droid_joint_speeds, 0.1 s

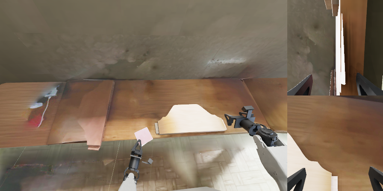R joints 5 -8 0 97 1 -39 -1, 601 -292 144, 79 -10 -60, -1 -99 15, 89. L joints -2 39 -42 -63 -50 -1 -48, 499 314 10, 95 -31 0, 0 1 -100, 62. Torso joints -529. Base. Camera 372 347 794, 52 -10 -85, -8 -99 6

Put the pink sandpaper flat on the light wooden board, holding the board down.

[0.00, 0.00, 0.00, 0.00, 0.00, 0.00, 0.00, 0.01, -0.01, 0.00, 0.00, 0.00, 0.00, 0.00, 0.00, 0.30, 0.000, 0.000, 0.000, 0.00]
